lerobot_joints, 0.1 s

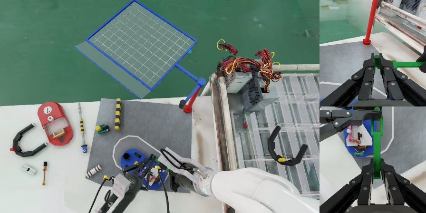R joints 125 -70 -112 70 -74 -58 82, 470 -50 174, 13 27 -96, 82 -57 -5, 12. L joints -32 73 23 -73 48 25 19, 515 24 168, 79 -58 -21, -54 -81 21, 8. Camera 447 23 918, 34 -3 -94, 3 -100 4
{"right_j1.pos": 124.6, "right_j2.pos": -70.1, "right_j3.pos": -112.1, "right_j4.pos": 69.7, "right_j5.pos": -73.8, "right_j6.pos": -58.2, "right_j7.pos": 81.9, "right_grip.pos": 12, "left_j1.pos": -31.5, "left_j2.pos": 73.3, "left_j3.pos": 23.0, "left_j4.pos": -73.5, "left_j5.pos": 47.7, "left_j6.pos": 25.0, "left_j7.pos": 19.1, "left_grip.pos": 8}

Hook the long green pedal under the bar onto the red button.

{"right_j1.pos": 124.5, "right_j2.pos": -69.8, "right_j3.pos": -112.1, "right_j4.pos": 69.7, "right_j5.pos": -73.7, "right_j6.pos": -58.2, "right_j7.pos": 81.6, "right_grip.pos": 26, "left_j1.pos": -31.5, "left_j2.pos": 73.2, "left_j3.pos": 23.1, "left_j4.pos": -73.5, "left_j5.pos": 47.7, "left_j6.pos": 24.9, "left_j7.pos": 19.0, "left_grip.pos": 0}
